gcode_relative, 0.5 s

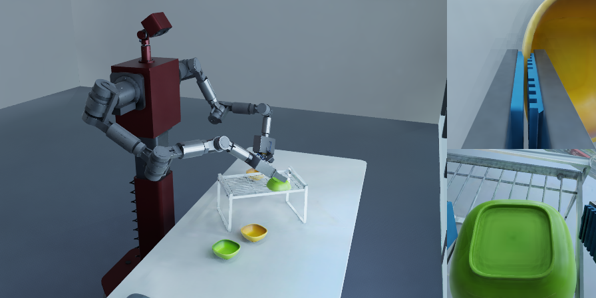R 583 -9 206, 60 55 -58, 68 -73 1, 71. L 405 398 51, 3 -40 -92, -30 -88 37, 2. Camera 949 -1678 939, -32 88 -34, 94 34 0

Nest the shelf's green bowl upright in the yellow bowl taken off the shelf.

T1 G91 G1 X0.3 Y3.6 Z-3.7 A0.2 B-0.3 C-0.2 S6.8
T2 G91 G1 X0.1 Y-0.4 Z-1.7 A-0.2 B0.0 C-0.1 S31.6
